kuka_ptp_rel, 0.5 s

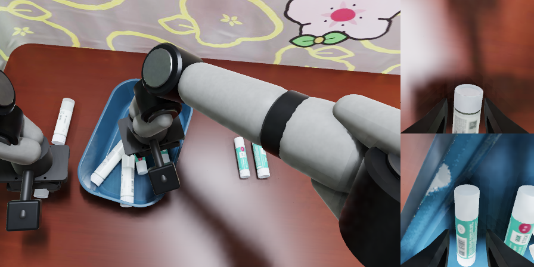R joints -56 -3 -71 -48 -63 -49 -55, 472 30 28, 9 -10 -99, -19 98 -11, 32. L joints -71 18 -106 -44 -43 -54 -31, 408 244 23, -17 21 -96, 0 98 21, 32. Camera 232 3 601, 41 -9 -91, -10 -99 5

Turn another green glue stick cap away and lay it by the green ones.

R: PTP_REL {A1 0.92, A2 -1.20, A3 0.84, A4 2.45, A5 -2.90, A6 -0.61, A7 1.64}
R: GRIP(10.8)
L: PTP_REL {A1 -5.79, A2 2.96, A3 -0.43, A4 -3.03, A5 1.81, A6 -3.76, A7 -0.21}
L: GRIP(31.3)
